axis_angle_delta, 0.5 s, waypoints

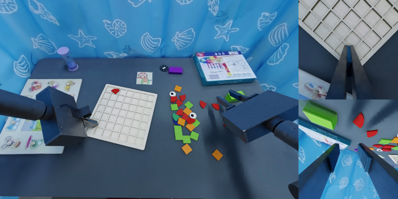R 437 -218 76, 79 14 -60, -38 87 -30, 37. L 355 236 19, 18 -29 -94, -87 -50 -1, 0. Camera 199 48 468, 50 -1 -87, 1 -100 1

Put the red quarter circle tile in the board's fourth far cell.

right position: 0.2 -0.2 -1.3; rotation: -0.85 -0.10 0.52 33.9; gripper: 3.6
left position: 0.0 0.0 0.0
